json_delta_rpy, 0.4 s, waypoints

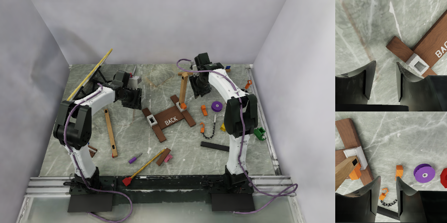R 434 -187 107, 35 11 -93, 32 -95 1, 29. L 386 132 69, 37 -40 -84, -33 -90 28, 39. Camera -180 -11 963, 51 -2 -86, -1 -100 1

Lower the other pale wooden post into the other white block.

{"right": {"position": {"x": -20.2, "y": -31.6, "z": -36.9}, "rotation": {"roll": -8.4, "pitch": 24.7, "yaw": -4.3}}, "left": {"position": {"x": -52.1, "y": 66.7, "z": -12.0}, "rotation": {"roll": 11.1, "pitch": 19.3, "yaw": 15.1}, "grip": 0.46}}
